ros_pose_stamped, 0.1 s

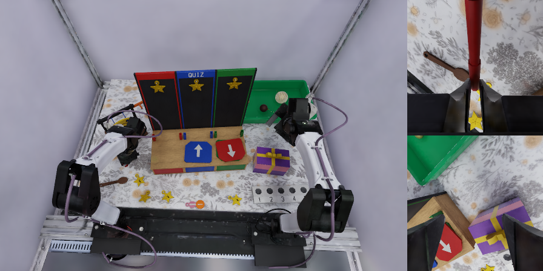R 368 -308 189, 61 -13 -78, -53 -80 -29, 85. L 254 321 76, 16 46 -87, 64 -72 -27, 12. Camera -148 -20 999, 51 1 -86, 4 -100 1
right_pose: {position: {x: 0.3676, y: -0.3078, z: 0.1892}, orientation: {x: -0.890, y: 0.317, z: -0.326, w: 0.045}}
right_gripper: {position: 0.0852}
left_pose: {position: {x: 0.2538, y: 0.3212, z: 0.0760}, orientation: {x: -0.914, y: -0.316, z: -0.156, w: 0.200}}
left_gripper: {position: 0.0125}

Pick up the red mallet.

right_pose: {position: {x: 0.3678, y: -0.3080, z: 0.1894}, orientation: {x: -0.889, y: 0.317, z: -0.327, w: 0.045}}
left_pose: {position: {x: 0.2571, y: 0.3008, z: 0.0757}, orientation: {x: -0.869, y: -0.466, z: -0.100, w: 0.135}}
left_gripper: {position: 0.0000}
